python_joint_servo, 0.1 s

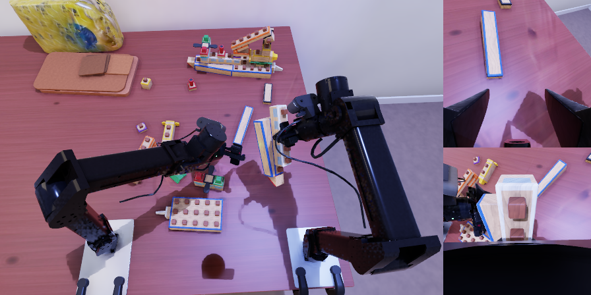R joints 8 76 82 -75 -29 -12, 253 -183 240, 24 52 -82, 49 -79 -36, 31. L joints -55 96 60 -7 -7 -31, 284 -54 119, 54 -51 -67, -45 -85 29, 61. Camera -110 -43 851, 47 2 -88, 4 -100 0
right.servo_j([0.146, 1.322, 1.435, -1.314, -0.502, -0.206])
right.gripper.move(0.031)
left.servo_j([-0.961, 1.682, 1.055, -0.114, -0.115, -0.541])
left.gripper.move(0.061)

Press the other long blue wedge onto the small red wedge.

right.gripper.move(0.000)
left.servo_j([-0.971, 1.793, 1.067, 0.017, -0.251, -0.507])
left.gripper.move(0.062)
